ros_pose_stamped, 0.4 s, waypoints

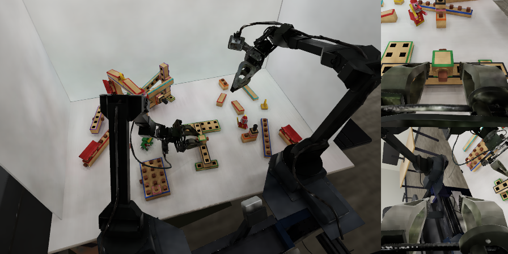R 245 -152 368, -34 81 -48, 46 -30 -83, 43. L 297 -53 75, -19 -86 -48, -98 21 0, 43. Camera -220 190 828, 60 -24 -76, -38 -92 -1
right_pose: {position: {x: 0.2450, y: -0.1518, z: 0.3678}, orientation: {x: -0.805, y: -0.301, z: 0.019, w: 0.512}}
right_gripper: {position: 0.0426}
left_pose: {position: {x: 0.2967, y: -0.0533, z: 0.0748}, orientation: {x: 0.541, y: -0.669, z: 0.319, w: 0.397}}
left_gripper: {position: 0.0430}

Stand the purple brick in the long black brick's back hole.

right_pose: {position: {x: 0.2450, y: -0.1519, z: 0.3678}, orientation: {x: -0.805, y: -0.300, z: 0.018, w: 0.512}}
left_pose: {position: {x: 0.3331, y: 0.0642, z: 0.1311}, orientation: {x: 0.460, y: -0.761, z: 0.399, w: 0.225}}
left_gripper: {position: 0.0433}
